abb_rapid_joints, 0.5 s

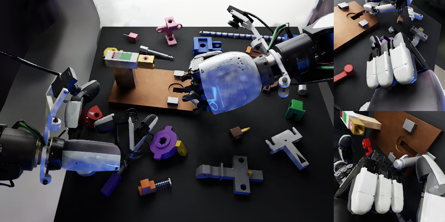R joints -28 -85 99 -91 64 -56, 485 -28 33, 21 21 -96, 37 -92 -12, 9, tips 40 88 65, 43 53 70, 23 74 5, 38 72 -9, 49 71 -26. L joints 59 -65 80 63 -59 141, 432 119 65, 87 -27 -41, -43 -84 -34, 94, tips 27 -133 76, 28 -11 81, 17 -76 7, 31 -76 -4, 42 -80 -24. Camera 138 46 463, 56 0 -83, -4 -100 -3
T_ROB_R: MoveAbsJ [-28.4,-84.6,98.8,-90.9,64.4,-55.8], vmax, fine, tool0;
T_ROB_R: g_MoveTo 9.5;
T_ROB_R: Set_thumb [40.5,88.5,64.6];
T_ROB_R: Set_index [42.7,53.2,69.8];
T_ROB_R: Set_middle [23.0,74.3,4.5];
T_ROB_R: Set_ring [38.0,71.8,-9.5];
T_ROB_R: Set_little [49.3,70.5,-26.0];
T_ROB_L: MoveAbsJ [58.8,-65.0,80.2,62.9,-59.2,141.4], vmax, fine, tool0;
T_ROB_L: g_MoveTo 94.0;
T_ROB_L: Set_thumb [27.0,-132.7,76.3];
T_ROB_L: Set_index [28.3,-11.4,80.5];
T_ROB_L: Set_middle [17.2,-76.4,7.4];
T_ROB_L: Set_ring [31.0,-75.6,-3.8];
T_ROB_L: Set_little [42.3,-79.5,-24.2];

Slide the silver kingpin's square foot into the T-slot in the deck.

T_ROB_R: MoveAbsJ [-26.8,-89.3,101.2,-91.9,62.5,-54.5], vmax, fine, tool0;
T_ROB_R: g_MoveTo 0.0;
T_ROB_R: Set_thumb [40.5,88.9,64.7];
T_ROB_R: Set_index [42.7,53.0,69.8];
